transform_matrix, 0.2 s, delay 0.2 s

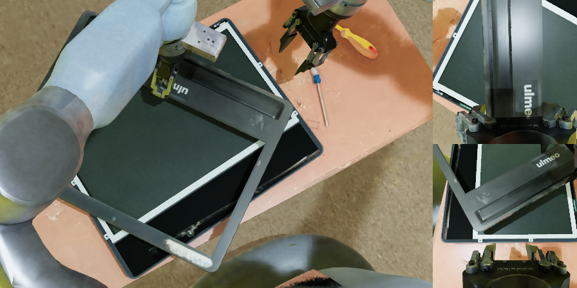R 454 -216 150, -4 35 -94, 99 13 0, 51. L 536 -20 104, 1 0 -100, -62 78 -1, 92. Camera 175 70 1095, 20 -10 -97, -43 -90 0
right matrix: -0.118 0.992 -0.045 0.454 0.930 0.126 0.346 -0.216 0.349 -0.001 -0.937 0.150; gripper: 0.051
left matrix: -0.781 -0.624 0.013 0.536 -0.624 0.781 0.000 -0.020 -0.010 -0.009 -1.000 0.104; gripper: 0.092

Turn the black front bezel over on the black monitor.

right matrix: -0.131 0.990 -0.049 0.462 0.931 0.140 0.337 -0.207 0.340 -0.001 -0.940 0.148; gripper: 0.052
left matrix: -0.945 -0.327 0.005 0.496 -0.327 0.945 -0.010 -0.035 -0.002 -0.011 -1.000 0.098; gripper: 0.052
